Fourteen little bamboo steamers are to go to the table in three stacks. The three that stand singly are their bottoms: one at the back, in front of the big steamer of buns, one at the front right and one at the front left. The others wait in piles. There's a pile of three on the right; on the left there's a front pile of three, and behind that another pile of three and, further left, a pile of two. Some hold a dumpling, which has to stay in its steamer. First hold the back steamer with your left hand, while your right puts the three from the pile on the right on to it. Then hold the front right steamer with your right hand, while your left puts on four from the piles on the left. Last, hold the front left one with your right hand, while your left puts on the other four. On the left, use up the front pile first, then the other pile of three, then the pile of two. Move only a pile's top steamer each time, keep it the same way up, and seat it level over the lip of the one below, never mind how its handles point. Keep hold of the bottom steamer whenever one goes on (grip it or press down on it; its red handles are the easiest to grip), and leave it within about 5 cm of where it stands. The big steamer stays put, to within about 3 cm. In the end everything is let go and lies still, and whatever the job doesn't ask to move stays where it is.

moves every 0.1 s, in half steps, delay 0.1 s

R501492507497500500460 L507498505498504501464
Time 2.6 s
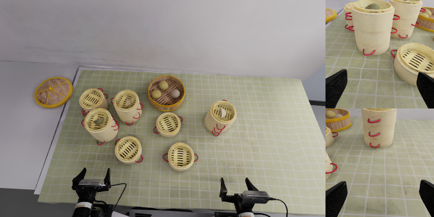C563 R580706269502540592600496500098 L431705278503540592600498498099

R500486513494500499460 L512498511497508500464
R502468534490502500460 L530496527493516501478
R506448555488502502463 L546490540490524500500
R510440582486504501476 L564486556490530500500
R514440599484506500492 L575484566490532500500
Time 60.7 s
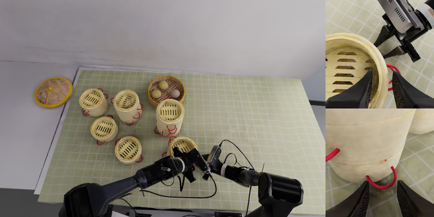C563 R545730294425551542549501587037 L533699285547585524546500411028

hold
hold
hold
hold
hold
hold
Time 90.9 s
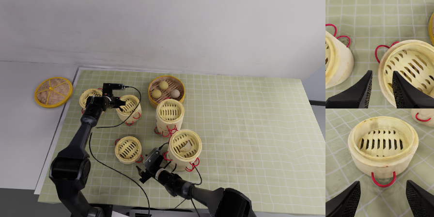C563 R476725291437559549563502578061 L441703361505585553600500491028

R473516530507500502500 L501564514
R478508526508498504500 L501556514
R482502522508498504500 L500542510
R484494518508498504500 L499520506500498500472
R487488516508498504500 L501506504500498500472
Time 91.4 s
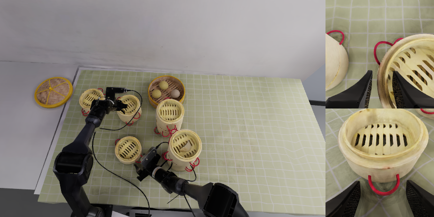C563 R474730293437560550563502578061 L441713363504585552600500492022

R489484515508498504500 L500502503500500500486
R490484516507498502500 L500502500500500500486
R491484515507498502500 L500502500500500500486
R491484515507498502500 L498490501503500500490
R490486513507498502500 L500478503504500499490
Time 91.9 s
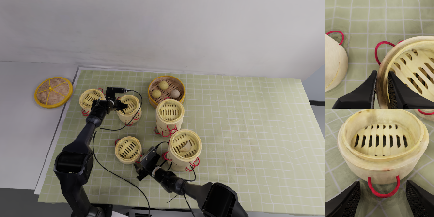C563 R474730294437559550563502578061 L441713363504585553600500492015

R490486513507498502500 L498454501510500500490
R492486512507498502500 L498430501514500499490
R492486512507498502500 L498418481514502499490
R492486512507498502500 L497418461513504500490
R492486512507498502500 L494438417504508502490
R492486512507498502500 L493458381498512504490
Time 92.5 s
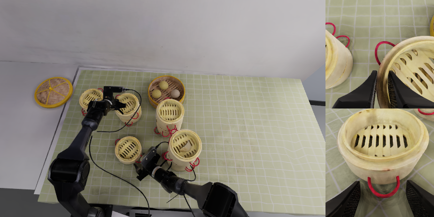C563 R473730294436559550563502578061 L441703357504582557600501490015

R492488512506500501500 L490474356498514504490
R495492509 L489482346503516503490
R498496504 L498484349507516502490
L505482358510514500490
L520484383509512495490
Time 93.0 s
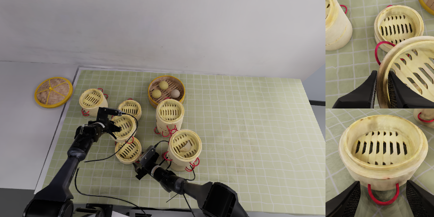C563 R472728295436557551562500578061 L440701327508584554598504479015

L531490402506510492490
R501502502500500500460 L534510438506506492490
R501500502500500500460 L529528466505504493490
R498500501500500500460 L520528489506500495490
R500500500500500500460 L513518500506498495490
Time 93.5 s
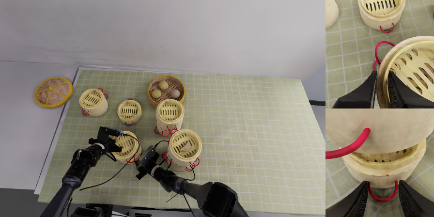C563 R472728295436557551562500578041 L445706309513583554596502473015

R500500500500500500460 L508504506506498495490
R500500500500500500460 L504496507
L502496506
L502496506
L503496503
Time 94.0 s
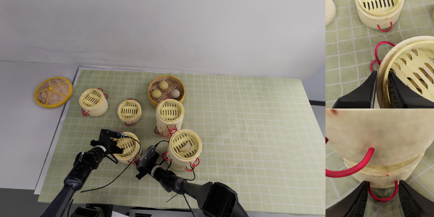C563 R472728295436557551562500578041 L446707310514582556596502473015

L503496503
L501496504
L502494506
L502494506
L502494506
L502494506
L502494506
L502494506
L501496504
L501496504
L500496503
L498502504500498500490
L498506507
L496514508496498501490
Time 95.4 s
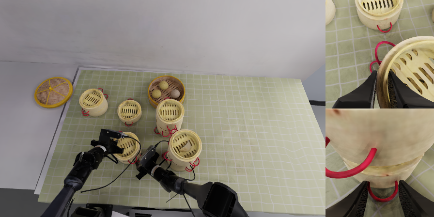C563 R472728295436557551562500578041 L446707310514582556597501474015

L495518507494498502490
L495524504491498502490
L495526504491498502490
L495518504494498502514
L495506504498498501514
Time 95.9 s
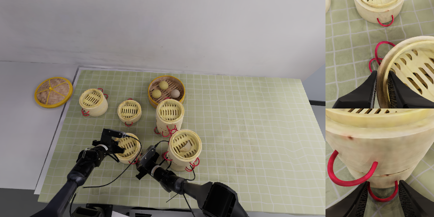C563 R472728295436557551562500578041 L446712310513585551597500474017

L495498504500498500511
L497500503
L496500501
L496502501
L494502499
L496502498
L497502500
L497502500
L496502498
L496504498
L496504498
L496504498
L496502498
L496502498
L496504498
L496504498
L496502498
L496492498503500500500
L497482500506500501500
L499456498514500499500
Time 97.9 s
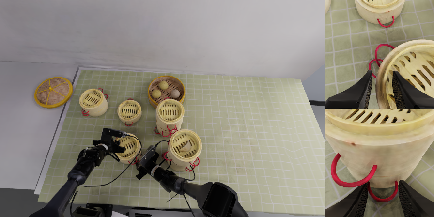C563 R472728295436557551562500578041 L446711311514584552597500475028

L497432500524500498500
L496426508526498497500
L494430518522496498500
L491452552510492500500
L488470583502488499500
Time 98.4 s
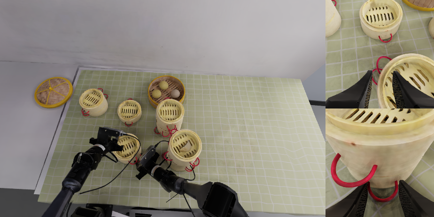C563 R472728295436557551562500578041 L446699315515575564597501476028

L485496614489484499500
L482516632480480501500
L481528640477480501500
L479534639477478501500
L481542619480478501500
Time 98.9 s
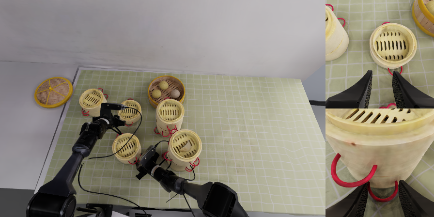C563 R472728295436557551562500578041 L444700344508581558599499488028

L482548601483480501500
L484554565488482502500
L485558541493484504500
L488546520495488504500
L491532515500492503500
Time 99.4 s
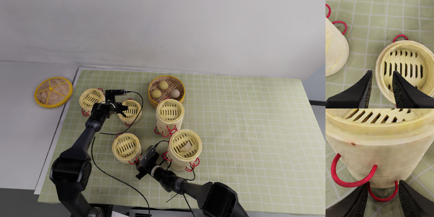C563 R472728295436557551562500578041 L442711358501585552600499500028

L495512509
L498502504
hold
hold
hold
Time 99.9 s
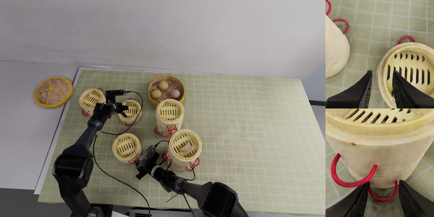C563 R472728295436557551562500578041 L441714359499585553600499503028

hold
hold
hold
hold
L500514500
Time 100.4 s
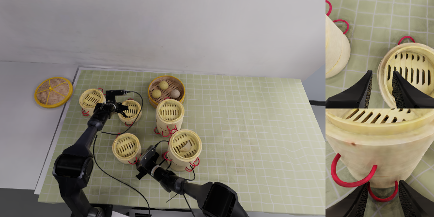C563 R472728295436557551562500578041 L441714359499585553600500503028

L500526500
L501546504500498500500
L502562509
L500556510
L499542508
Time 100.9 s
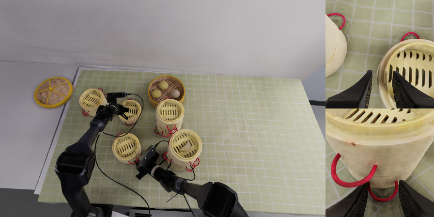C563 R472728295436557551562500578041 L441722360498585552600500503028

L499522506500498500472
L498508504500498500472
L500504503500498500486
L498504501500498500486
L498504501500500500486
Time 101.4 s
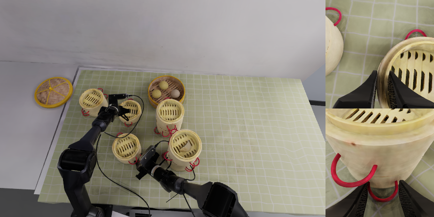C563 R472728295436557551562500578041 L441724361498585553600500504015

L500494503502500499490
L501482504504500499490
L499460506509500498490
L499438508514500499490
L499410496514502499490
L498388481512502498490
L500382443503508497490
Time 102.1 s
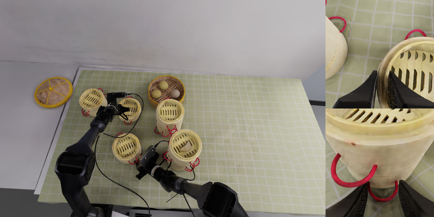C563 R472728295436557551562500578041 L441715360498582557600500504015

L499384410496514498490
L500396383494518499490
L500408371496520498490
L501426362499520498490
L504442357500520500490
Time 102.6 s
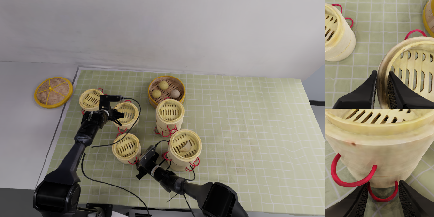C563 R472728295436557551562500578041 L442694338505584555600500491015

L506456366503520500490
L506462376507520499490
L510478401509518498490
L512492420510516497490
L515516452506512498490
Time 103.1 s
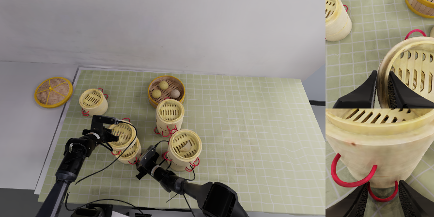C563 R472728295436557551562500578041 L443689313512582555597501478015

L517532476503508500490
L515526496
L513516503
L506504508
L504498507
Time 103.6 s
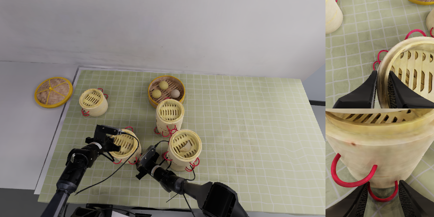C563 R472728295436557551562500578041 L445695309513583555597502474015

L502494506
L501496504
L501496504
L502494506
L502494506
L502494506
L502494506
L502494506
L502494506
L499494506
L499494506
L501494504
L501494504
L501498507
L502502509500500500490
L502506509
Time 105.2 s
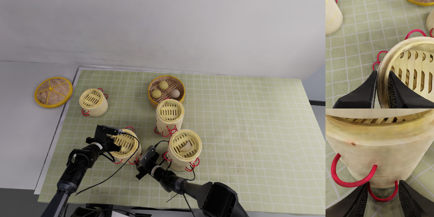C563 R472728295436557551562500578041 L445695309513582555597502474015

L502512509497500500490
L502518509494500499490
L502526509490500500490
L502518506493500501514
L502508506497500500514
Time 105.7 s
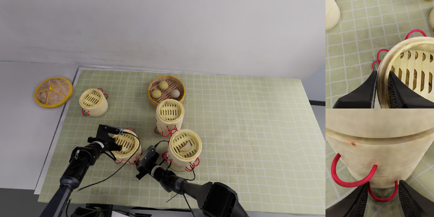C563 R472728295436557551562500578041 L445699310513585552597501474016

L501498504502500499511
L501498504
L501498504
hold
hold
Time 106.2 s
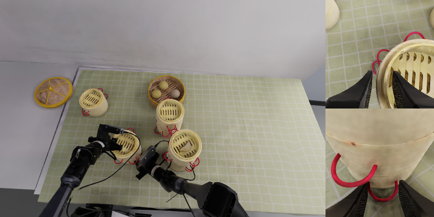C563 R472728295436557551562500578041 L446700310513585552597501474028

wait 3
L501490502503500497500
L501478502506500498500
L500454503516500497500
L498430501523500497500
L489422509525496495500
L481426518523494497500
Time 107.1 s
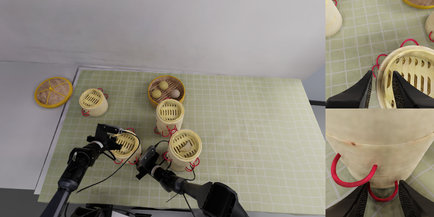C563 R472728295436557551562500578041 L446692311515579559597502474028

L455448542513486497500
L431466564504478499500
L411486587496472501500
L398504597487470500500
L392514602486470499500
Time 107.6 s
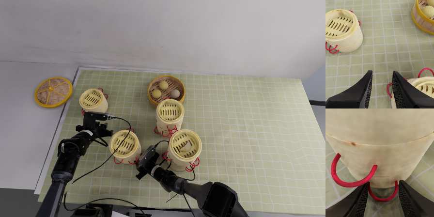C563 R472728295436557551562500578041 L432684327505576564599502490028

L391516603486472499500
L389520601485472497500
L389522601486472496500
L390524596486472496500
L390526593487472497500
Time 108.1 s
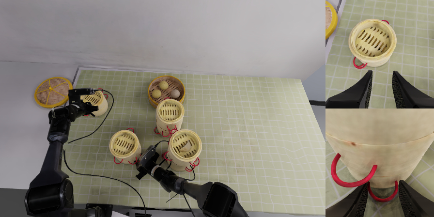C563 R472728295436557551562500578041 L409688351495581558600499510028

L404534579487474497500
L415540567490476498500
L442548545493480498500
L462554529494484499500
L480544514496490501500
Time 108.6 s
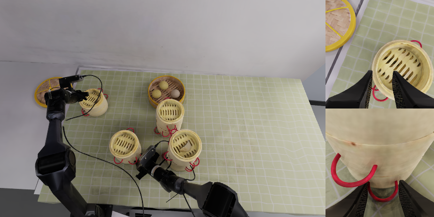C563 R472728295436557551562500578041 L394698365488585552597499525028

L486528509500492503500
L491510505
L493502501
L496502498
L497502497
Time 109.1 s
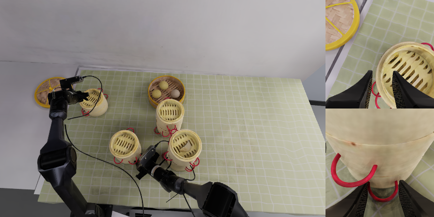C563 R472728295436557551562500578041 L392701366486585552596499528028

L497502497
L497502497
L497502497
L497502497
L497502497
L497502497
L499502496
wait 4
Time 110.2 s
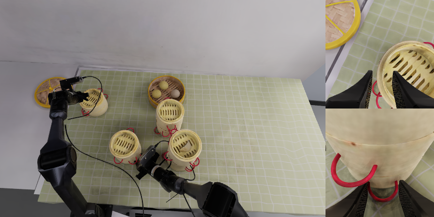C563 R472728295436557551562500578041 L392702366485585551596500528028

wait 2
L500496500
L500496500
L500508503
L498522504
L495544509
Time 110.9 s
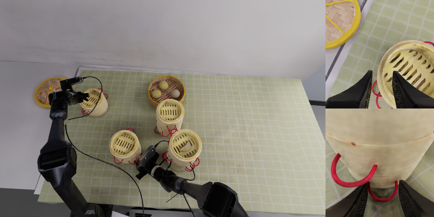C563 R472728295436557551562500578041 L392703366485585551596500528028

L495562512
L496560511
L496548508
L497526505499498498473
L498512504499498498473
